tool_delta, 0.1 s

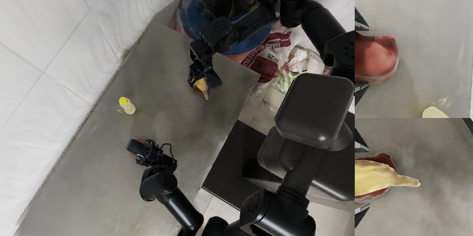R 105 985 379, 8 99 -15, -89 0 -46, 73. L -148 1015 66, -48 85 23, 45 1 89, 74. Camera 1055, 0 98 21, 100 0 0

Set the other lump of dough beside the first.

R501500496500500500502 L506525486497501505472
